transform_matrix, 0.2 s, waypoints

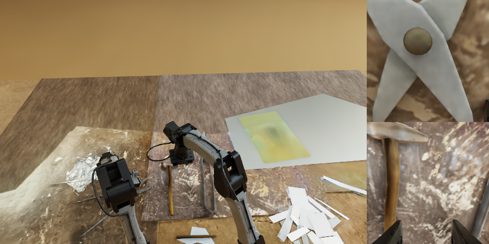R 387 47 136, 18 2 -98, 14 -99 0, 42. L 304 333 18, -1 0 -100, -89 -47 1, 97. Camera -300 72 1016, 74 -4 -67, -5 -100 0
right matrix: 0.973 0.143 0.180 0.387 0.142 -0.990 0.022 0.047 0.181 0.004 -0.983 0.136; gripper: 0.042
left matrix: 0.465 -0.885 -0.008 0.304 -0.885 -0.465 -0.001 0.333 -0.003 0.008 -1.000 0.018; gripper: 0.097

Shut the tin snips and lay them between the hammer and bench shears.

right matrix: 0.973 0.143 0.180 0.386 0.142 -0.990 0.022 0.047 0.181 0.004 -0.983 0.135
left gripper: 0.094
